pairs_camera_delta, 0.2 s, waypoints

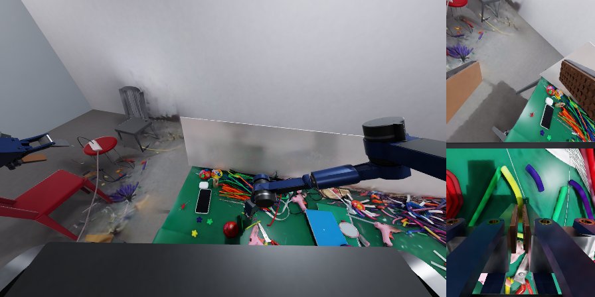R 144 367 767, -1 74 67, 79 -41 46, 5. L -525 6 447, 0 -5 100, 86 -52 -2, 75. Base. Camera 822, 1 -74 -67

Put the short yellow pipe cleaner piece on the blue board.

R: position x=+0 y=-7 z=-7 grip=-5 | L: position x=+0 y=+0 z=+0 | base forward=+0 left=+0 turn_left=+0.0
